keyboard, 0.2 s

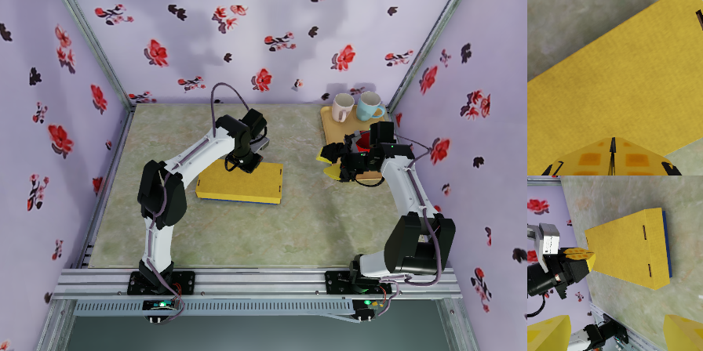R 193 740 483, -79 55 29, 51 84 -21, 59. L -40 820 519, 14 98 14, 82 -3 -57, 0. Camera 949, 1 86 51, 100 -1 0

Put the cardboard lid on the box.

L> w1
